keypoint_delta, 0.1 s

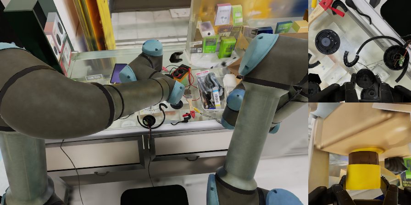R 508 713 709, 60 28 75, -78 1 62, 67. L -6 766 590, 0 100 -1, -64 0 -77, 38. Camera 831, 0 80 60, 100 0 0

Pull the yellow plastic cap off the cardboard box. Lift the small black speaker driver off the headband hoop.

R496485500468501524530501475 L534505493525501529476500471
